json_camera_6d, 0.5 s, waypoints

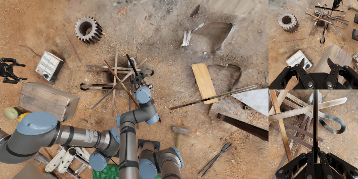R 71 -8 903, 10 -12 99, 89 -44 -14, 18. L -673 -107 766, 49 1 87, 28 95 -17, 87. Camera 956, -16 0 -99
{"right": {"position": [0.071, -0.008, 0.903], "rotation": [-0.454, -0.888, -0.065, 0.886, -0.443, -0.141], "gripper": 0.018}, "left": {"position": [-0.673, -0.107, 0.766], "rotation": [0.825, -0.322, -0.465, 0.275, 0.947, -0.168], "gripper": 0.087}}

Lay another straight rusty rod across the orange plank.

{"right": {"position": [0.054, -0.009, 0.800], "rotation": [-0.442, -0.897, 0.023, 0.886, -0.441, -0.142], "gripper": 0.000}, "left": {"position": [-0.673, -0.107, 0.766], "rotation": [0.825, -0.321, -0.465, 0.274, 0.947, -0.168], "gripper": 0.087}}
